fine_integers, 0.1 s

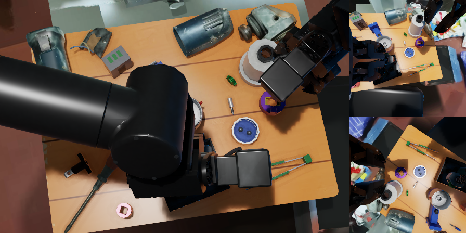R 463 -176 120, -4 3 -100, 68 73 0, 33. L 294 -8 149, 22 -19 -96, -97 -14 -19, 7. Camera 192 28 1016, 19 1 -98, 7 -100 0
46321,-17598,11977,-11276,-28806,-245,3340,29425,-807,14923,-23229,20615,-4634,708

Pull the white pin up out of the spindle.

46317,-17600,11977,-11281,-28796,-258,3434,31626,52,16225,-24835,20729,-3310,0
